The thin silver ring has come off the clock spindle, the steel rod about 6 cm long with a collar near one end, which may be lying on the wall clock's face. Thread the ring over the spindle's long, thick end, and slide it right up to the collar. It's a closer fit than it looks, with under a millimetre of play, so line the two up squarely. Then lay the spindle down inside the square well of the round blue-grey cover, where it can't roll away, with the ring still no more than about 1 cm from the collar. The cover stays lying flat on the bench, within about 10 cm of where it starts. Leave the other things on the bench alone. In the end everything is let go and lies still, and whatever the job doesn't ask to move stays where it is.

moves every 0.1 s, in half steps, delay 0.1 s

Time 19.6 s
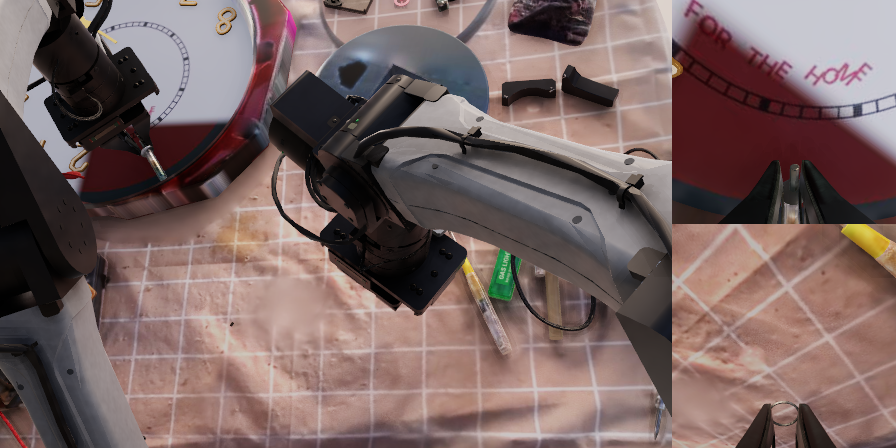C562 R486658312481598498576514436014 L419662363500600499583500555011

L504506503
L504504501
hold
hold
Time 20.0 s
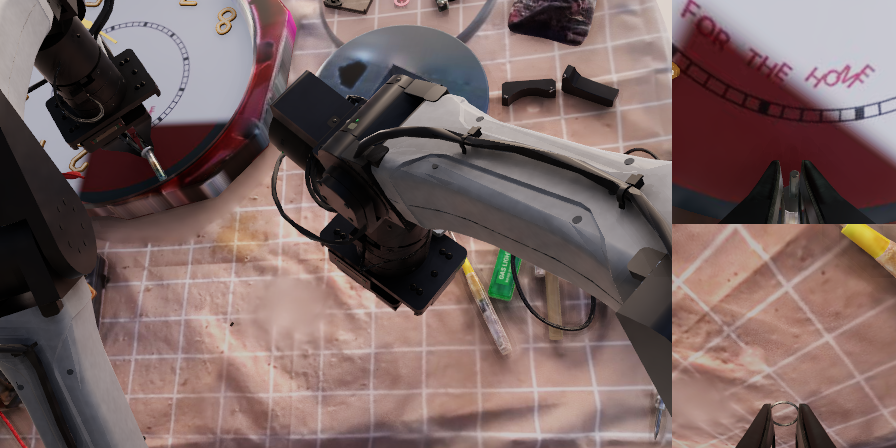C562 R486658312481598498576514436014 L419663363500600499583500555011

hold
hold
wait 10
L500500500500500500489
L500500500500500500489
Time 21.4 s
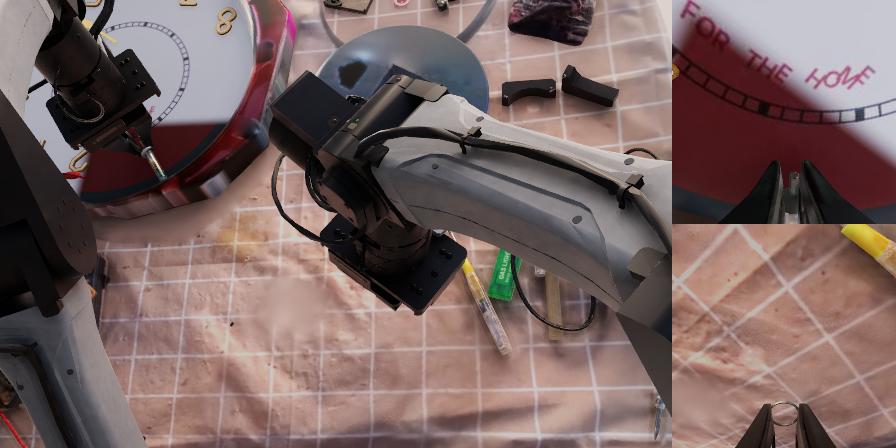C562 R486658312481598498576514436014 L419663363500600499583500556003

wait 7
L500496502
L498492502
L498484502
L497478504
L499474506
